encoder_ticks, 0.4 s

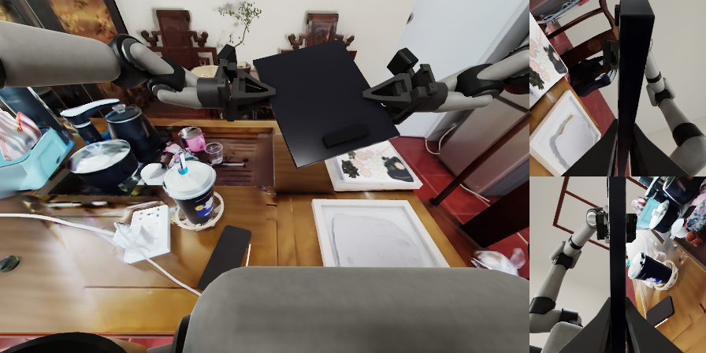R joints -47 79 -32 -107 110 60 -62, 436 -142 276, -1 100 0, 44 0 -90, 10. L joints -91 61 -86 -93 123 42 -61, 439 51 279, 0 -100 -1, -44 -1 90, 10. Torso joints 469. Base. Camera 64 60 432, 69 0 -72, 0 -100 0
1509,2947,1680,830,3295,2731,1344,10,1009,2737,1071,990,3449,2529,1353,10,469,0,0,2048

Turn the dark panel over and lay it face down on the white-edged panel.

1471,2893,1650,903,3411,2853,1463,0,1019,2705,1089,1046,3530,2671,1398,0,469,0,0,2048
